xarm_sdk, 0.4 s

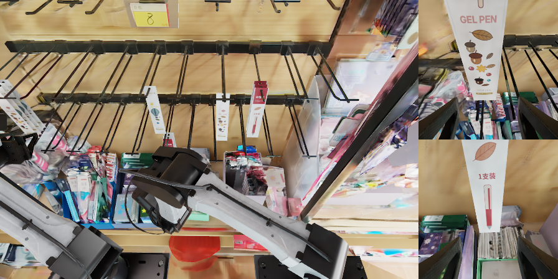R 346 146 300, 94 0 -35, -1 -100 -1, 61. L 337 536 517, 92 -1 -39, -1 -100 0, 63. Camera -82 -1 1051, 61 2 -79, 2 -100 -1
right.set_servo_cartesian([345.9, 145.8, 300.1, -177.9, -69.4, -2.3])
right.set_gripper_position(525)
left.set_servo_cartesian([337.4, 536.1, 516.7, 179.6, -67.2, -0.2])
left.set_gripper_position(544)

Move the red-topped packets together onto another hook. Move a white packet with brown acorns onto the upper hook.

right.set_servo_cartesian([368.4, 145.0, 297.2, -180.8, -69.3, 1.0])
right.set_gripper_position(536)
left.set_servo_cartesian([353.9, 541.3, 515.0, 178.8, -67.5, 1.3])
left.set_gripper_position(537)
